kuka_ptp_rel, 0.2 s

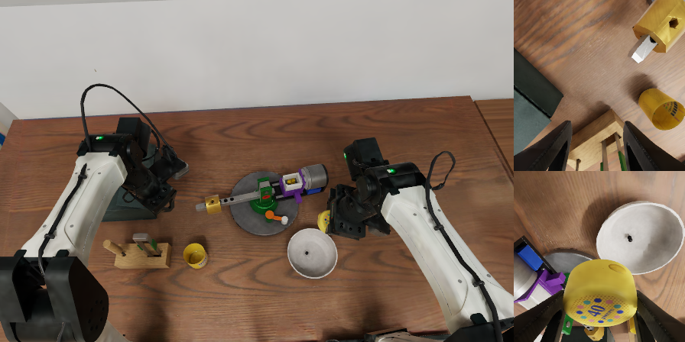R joints 6 85 69 -67 -12 110, 275 -184 164, 9 22 -97, -97 23 -4, 53. L joints -3 107 90 -71 7 37, 355 207 149, 3 -13 -99, -66 -75 7, 43. Camera 55 -3 819, 48 -3 -88, -6 -100 -1

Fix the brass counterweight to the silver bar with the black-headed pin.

R: PTP_REL {A1 5.47, A2 2.10, A3 2.15, A4 0.04, A5 -0.67, A6 0.63}
R: GRIP(43.1)
L: PTP_REL {A1 2.23, A2 0.33, A3 0.92, A4 -1.45, A5 -0.29, A6 -3.06}
L: GRIP(41.9)
